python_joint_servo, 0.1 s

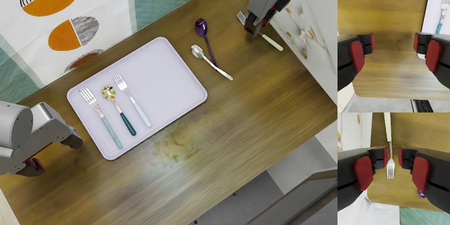R joints 19 98 59 44 -146 -73 -27, 507 -414 44, -1 1 -100, -18 98 1, 46. L joints -47 82 -142 75 38 81 -49, 493 318 108, 0 0 -100, 0 -100 0, 106. Camera 222 128 1032, 20 -14 -97, -56 -83 0
right.servo_j([0.338, 1.708, 1.027, 0.762, -2.551, -1.269, -0.464])
right.gripper.move(0.046)
left.servo_j([-0.815, 1.423, -2.472, 1.317, 0.662, 1.422, -0.854])
left.gripper.move(0.106)

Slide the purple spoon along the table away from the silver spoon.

right.servo_j([0.388, 1.777, 1.019, 0.714, -2.544, -1.366, -0.211])
right.gripper.move(0.085)
